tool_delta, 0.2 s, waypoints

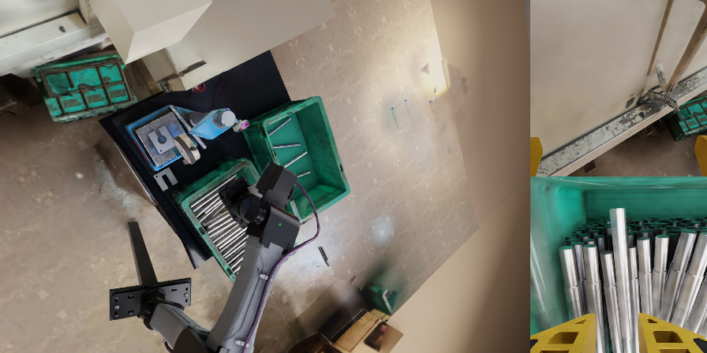R 260 705 -156, 4 100 1, 50 -1 -87, 22. L -572 550 -139, 3 55 84, 100 1 -4, 93. Camera 852, 44 88 -14, 89 -45 0

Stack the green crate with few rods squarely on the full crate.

R499505461501497514501 L500500500
